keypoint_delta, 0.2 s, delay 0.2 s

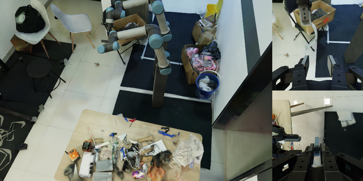R -287 1512 1673, -5 76 -65, 14 65 75, 11. L -280 1535 1568, 15 64 76, 98 -1 -19, 34. Camera 1887, 0 83 56, 100 0 0

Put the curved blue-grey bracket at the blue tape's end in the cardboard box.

R501497500501507509497493492 L501498498503501498494500500
